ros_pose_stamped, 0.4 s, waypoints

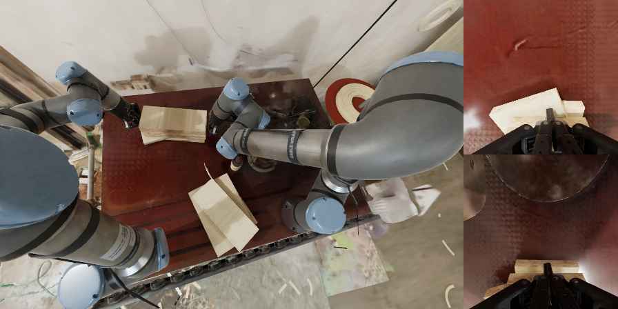R 478 -51 47, 8 31 -95, -97 24 0, 0. L 552 245 50, -8 -31 -95, 97 -23 0, 0. Camera 97 5 776, 30 -18 -94, -22 -97 11
right_pose: {position: {x: 0.4782, y: -0.0511, z: 0.0470}, orientation: {x: -0.609, y: 0.776, z: 0.101, w: 0.129}}
right_gripper: {position: 0.0004}
left_pose: {position: {x: 0.5517, y: 0.2445, z: 0.0498}, orientation: {x: 0.774, y: 0.612, z: -0.129, w: 0.101}}
left_gripper: {position: 0.0000}

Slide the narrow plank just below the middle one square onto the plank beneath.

right_pose: {position: {x: 0.4880, y: -0.0472, z: 0.0500}, orientation: {x: -0.627, y: 0.762, z: 0.104, w: 0.125}}
right_gripper: {position: 0.0000}
left_pose: {position: {x: 0.5469, y: 0.2470, z: 0.0529}, orientation: {x: 0.761, y: 0.627, z: -0.128, w: 0.104}}
